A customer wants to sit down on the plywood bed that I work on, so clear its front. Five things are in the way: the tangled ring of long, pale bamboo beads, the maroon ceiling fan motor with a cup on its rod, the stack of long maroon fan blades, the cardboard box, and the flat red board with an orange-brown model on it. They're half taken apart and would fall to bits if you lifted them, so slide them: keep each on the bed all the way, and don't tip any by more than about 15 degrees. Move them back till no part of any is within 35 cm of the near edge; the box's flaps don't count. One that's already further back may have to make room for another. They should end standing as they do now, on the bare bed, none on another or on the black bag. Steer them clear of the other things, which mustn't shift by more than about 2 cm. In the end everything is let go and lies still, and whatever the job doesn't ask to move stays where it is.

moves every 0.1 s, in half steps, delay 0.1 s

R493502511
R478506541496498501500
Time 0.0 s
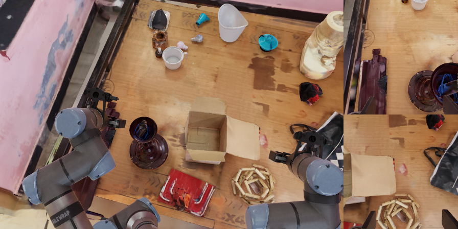C564 R599743332511589544597499477087 L446743366511589545597500478087

R450516586491496505500
R415530638485494507500
R375550684482492508500
R338574718476492510500
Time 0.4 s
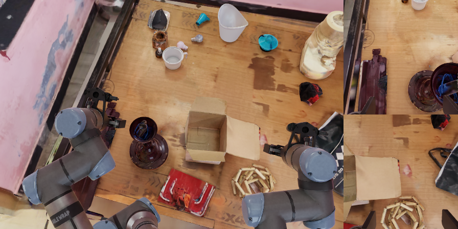C564 R596744338510590542598499478087 L446743366511589545597500478087

R362566676481494506500
R339586683479492507500
R318606682478492505500
R351588642482494504500
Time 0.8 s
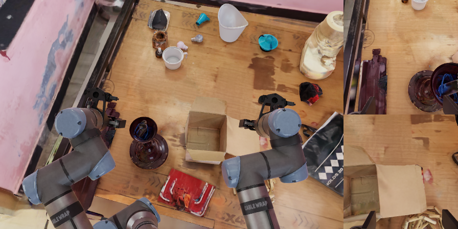C564 R577753364505594533598501481087 L446743366511589545597500478087

R334606641482494502500
R331614627482494502500
R336616615484494501500
R363600589485496501500
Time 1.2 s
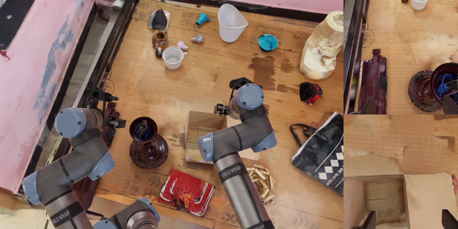C564 R557766382503597525599501484087 L446743366511589545597500478087

R404570559491498499500
R442542534
R468522519
R485510511
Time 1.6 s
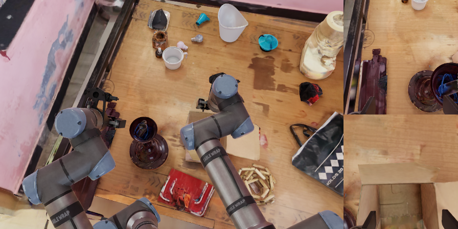C564 R544776390503598521599500485087 L446743366511589545597500478087

R494504506
R497500503
hold
hold
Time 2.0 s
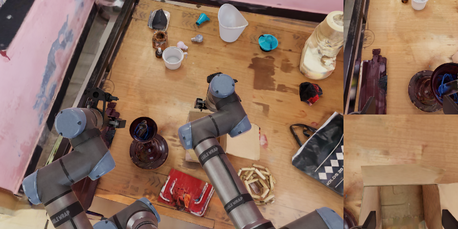C564 R543777391504598521599500485087 L446743366511589545597500478087

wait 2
R499510503500500500486
R498522501500498500486
R498536501500498500486
R499546498
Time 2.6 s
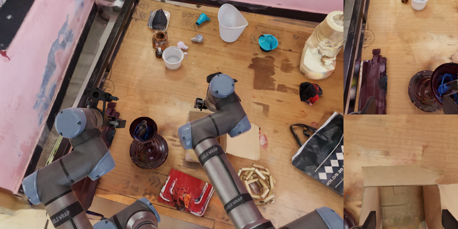C564 R543777391503598521599500485084 L446743366511589545597500478087

R499550498498498501492
R499552498
R499552498
R499542498
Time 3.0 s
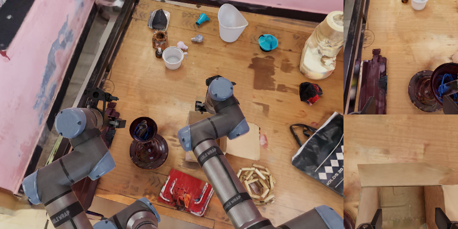C564 R542782391503598521599500486073 L446743366511589545597500478087

R499542498500500500487
R499544498500500500487
R499548498500500500487
R499550496
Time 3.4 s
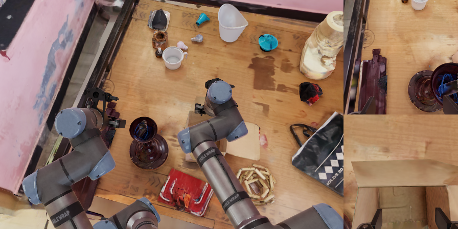C564 R542787391503598521599500486070 L446743366511589545597500478087

R499552496500498500493
R499552496
R499552498
R501552497
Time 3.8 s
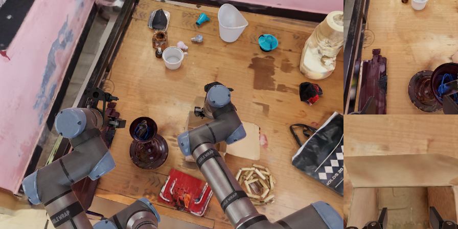C564 R542793391503598521599500487060 L446743366511589545597500478087

R501552497
R501552497
R502550499
R500550500
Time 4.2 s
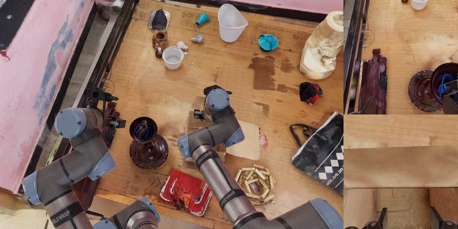C564 R542798391503598521599500487060 L446743366511589545597500478087

R500550500
R500550500
R502546499
R501540504
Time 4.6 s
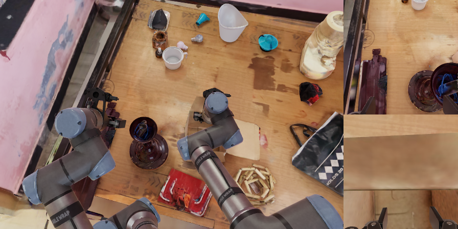C564 R542805391503598521599500487060 L446743366511589545597500478087

R502536508
R504526520
R507518529
R508512537
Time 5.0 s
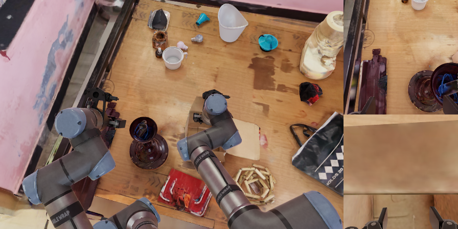C564 R542809392503598521599500487060 L446743366511589545597500478087

R509504546
R507502548
R507502548
R507502548502502499500
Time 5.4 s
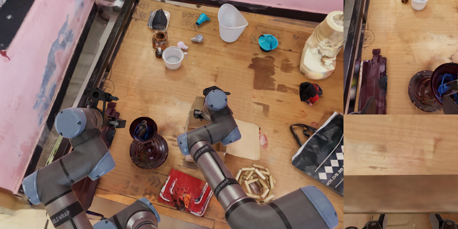C564 R543810397503598521599500487060 L446743366511589545597500478087

R508502544
R508502544
R509502546
R509500547
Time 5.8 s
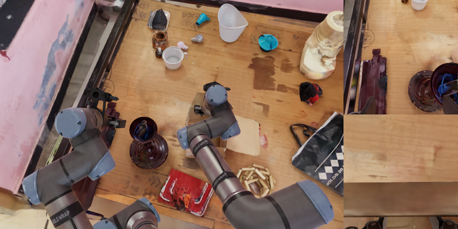C564 R543810403503598521599500487060 L446743366511589545597500478087

R510502549
R510502549502500499500
R510502549
R510502549
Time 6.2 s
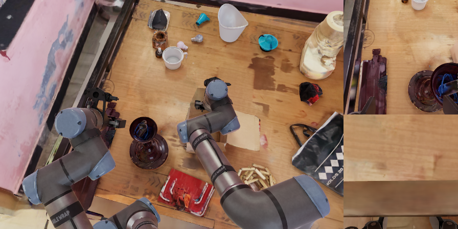C564 R544810408503597522599500486060 L446743366511589545597500478087

R510502549502502499500
R508502537
R508502537
R509502539
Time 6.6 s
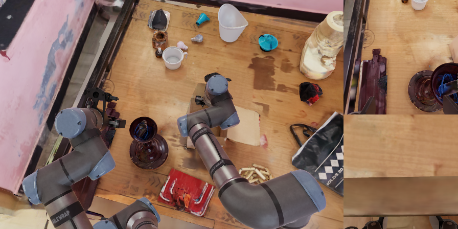C564 R545810414504597523599500486060 L446743366511589545597500478087

R509502541
R511500545503502501500
R511500547
R509502547
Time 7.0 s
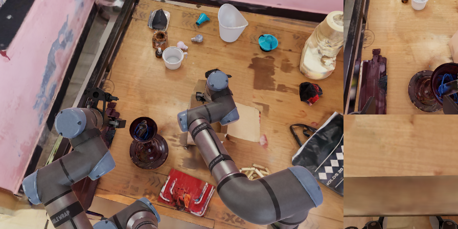C564 R546810419504597523599500485060 L446743366511589545597500478087

R510502549
R510502549
R508502537
R508502537502500499500
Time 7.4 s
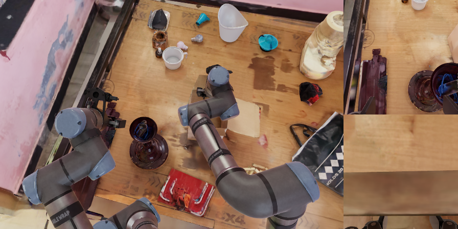C564 R547810425503597524599500485060 L446743366511589545597500478087

R509502539
R510502543
R511502545
R511502547502502499500
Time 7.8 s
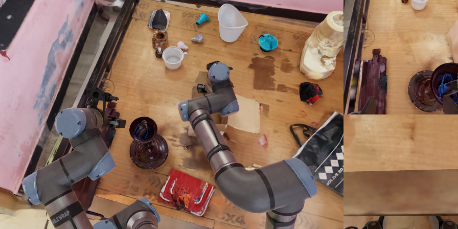C564 R548810429503597525599500485060 L446743366511589545597500478087

R512502549
R512502549
R512502549
R510502537
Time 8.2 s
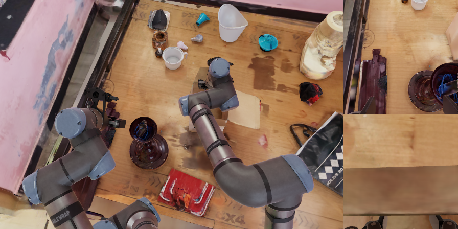C564 R549810435504597526599500484060 L446743366511589545597500478087

R510502537
R509502539502502499500
R510502543
R511502545
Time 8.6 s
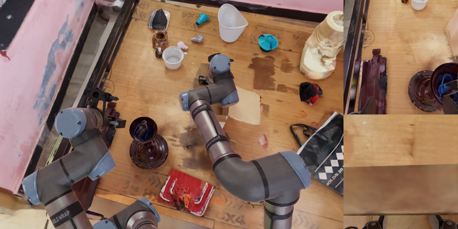C564 R550810440504596526599500484060 L446743366511589545597500478087

R511502547
R512502549
R512502549502502499500
R512502549
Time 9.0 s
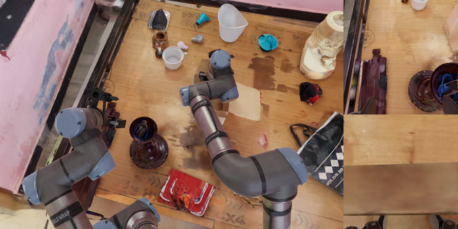C564 R551810446504596527599500483060 L446743366511589545597500478087

R510502537
R510502537
R511502539
R512502542
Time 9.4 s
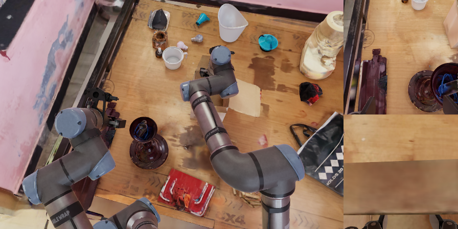C564 R552810451505596527598500483060 L446743366511589545597500478087

R511504545502500499500
R511504547
R511504547
R512502549
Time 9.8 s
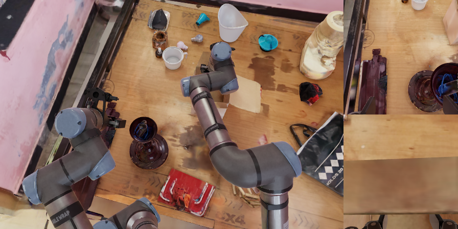C564 R552810456505596528598500483060 L446743366511589545597500478087

R514502548502502499500
R511502539
R511502539
R511502539
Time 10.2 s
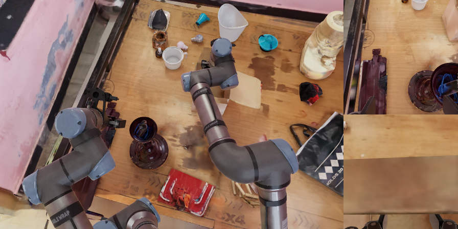C564 R553810461505596529598500482060 L446743366511589545597500478087

R512502542
R512504544502502499500
R513504546
R514504548
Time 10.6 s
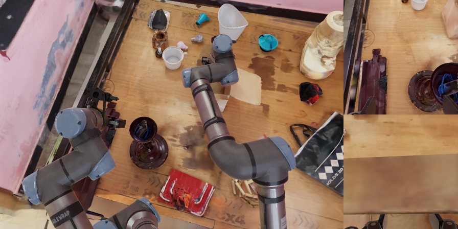C564 R555810467505595529598500482060 L446743366511589545597500478087

R514504548
R511502541
R509502528
R508502516
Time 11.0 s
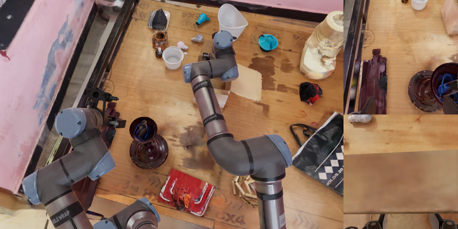C564 R556810473506595530598500481060 L446743366511589545597500478087

R503500497
R500496481
R498496475
R496480476
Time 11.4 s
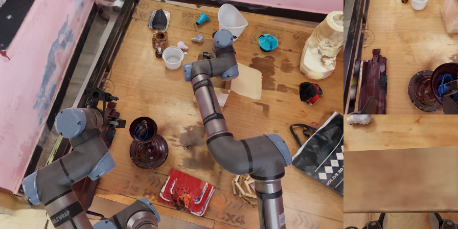C564 R556810473506595530598500481060 L446743366511589545597500478087

R496468482
R498460486
R499454490
R499464492
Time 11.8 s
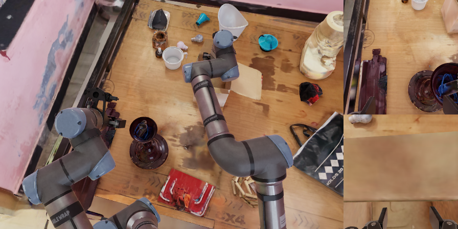C564 R556807471506595530598500481060 L446743366511589545597500478087

R500460494
R500458494
R500454494
R498454494
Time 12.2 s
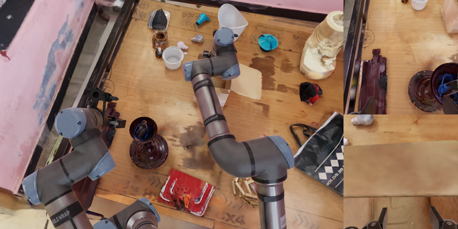C564 R556803470506595530598500481060 L446743366511589545597500478087

R499454496502500499527
R499456496502500499527
R499466498502500499527
R499476498502500499527
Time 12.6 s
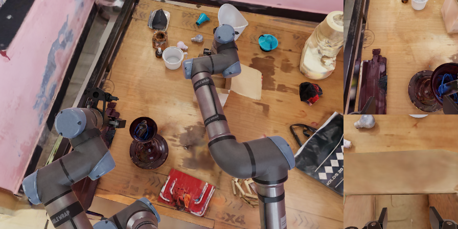C564 R556798469506595530598500481064 L446743366511589545597500478087

R500484500500500500519
R500490500500500500505
R500492500
R502496499
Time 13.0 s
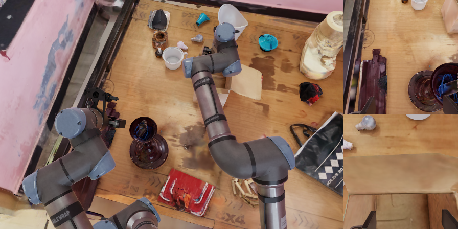C564 R555796469506595530598500481087 L446743366511589545597500478087

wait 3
R509490495
R527464481
R557424456503502501500
R593376423504502501500
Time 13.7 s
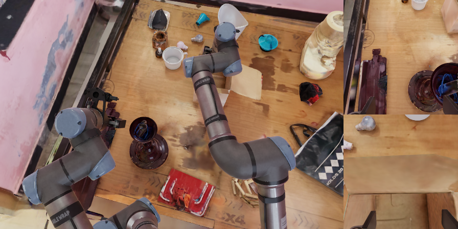C564 R557794469506595530598500481087 L446743366511589545597500478087

R627334387506502500500
R609360401506502500500
R629338367506502500500
R646320330508504499500
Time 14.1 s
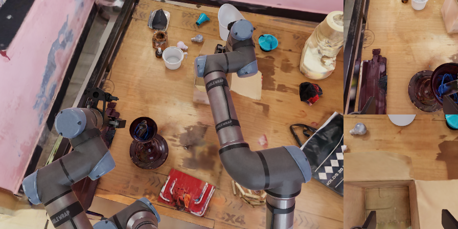C564 R569777458506594532598500480087 L446743366511589545597500478087

R621354355506502500500
R639338313508504499500
R600382356506502500500
R617368310508502499500
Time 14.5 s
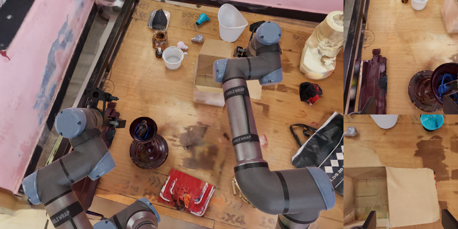C564 R585758440507593535598501479087 L446743366511589545597500478087

R627360265510504499500
R603388302508502499500
R609388262509504497500
R577424323506502498500
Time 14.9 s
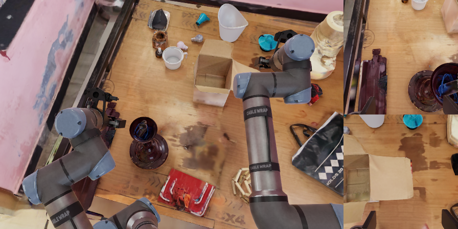C564 R599742416507592538598501478087 L446743366511589545597500478087

R581426286508504498500
R579432259508504498500
R562448303508502498500
R558456285508502498500
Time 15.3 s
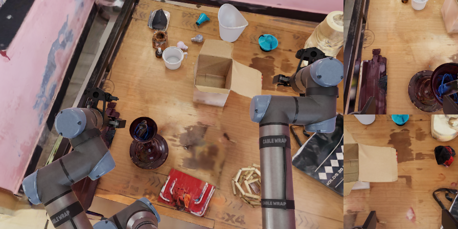C564 R609732391509591541597501477087 L446743366511589545597500478087

R548470288508502498500
R543480290507504496500
R535488312505504496500
R524496355505502496500
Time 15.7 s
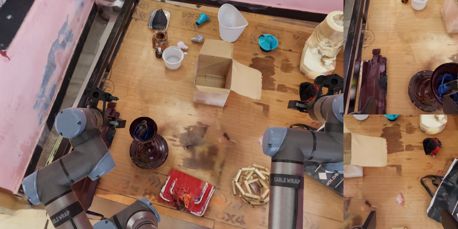C564 R615727366510589544597501476087 L446743366511589545597500478087

R515500405
R507502443
R503502472
R501502485
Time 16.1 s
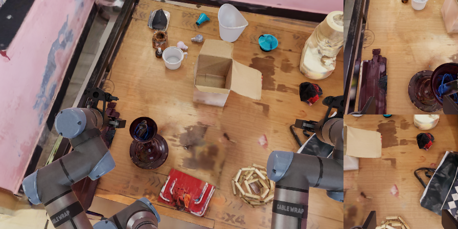C564 R618727352512588545597500475087 L446743366511589545597500478087

R500502494
hold
hold
hold
